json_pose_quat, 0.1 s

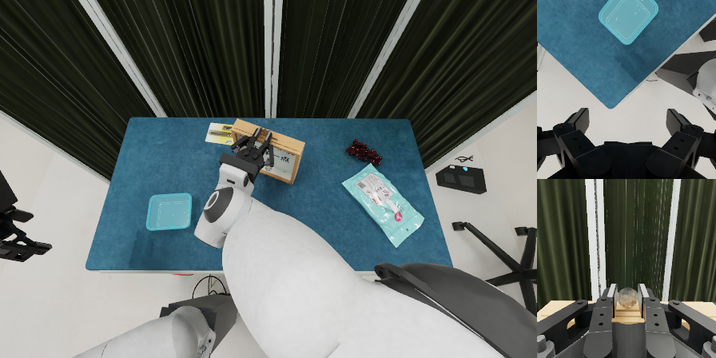R 548 70 258, 95 -31 0, -31 -95 0, 24. L 208 502 341, -1 -3 -100, -63 -78 3, 85. Camera 160 20 826, 40 3 -91, 9 -100 1
{"right": {"position": [0.548, 0.070, 0.258], "rotation": [0.111, 0.698, -0.108, 0.699], "gripper": 0.024}, "left": {"position": [0.208, 0.502, 0.341], "rotation": [0.015, 0.942, -0.334, 0.002], "gripper": 0.085}}

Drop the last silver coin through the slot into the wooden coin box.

{"right": {"position": [0.546, 0.068, 0.253], "rotation": [0.111, 0.699, -0.108, 0.698], "gripper": 0.000}}
